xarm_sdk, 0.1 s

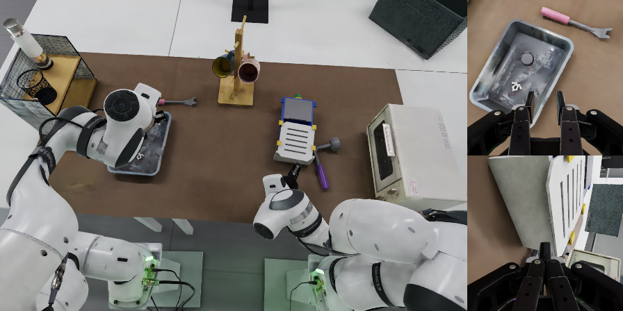R 370 -219 78, 80 -41 -44, 39 -20 90, 0. L 414 319 252, 40 18 -90, 43 -90 0, 30. Camera -40 12 1045, 41 1 -91, 6 -100 1
right.set_servo_cartesian([369.7, -219.3, 78.4, 115.9, 0.3, 62.8])
right.set_gripper_position(0)
left.set_servo_cartesian([414.2, 318.6, 251.8, 179.7, -26.1, 25.4])
left.set_gripper_position(289)

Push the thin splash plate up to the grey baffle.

right.set_servo_cartesian([373.5, -247.1, 86.1, 115.1, -0.1, 63.8])
right.set_gripper_position(1)
left.set_servo_cartesian([414.4, 318.6, 251.9, 179.7, -26.1, 25.4])
left.set_gripper_position(293)
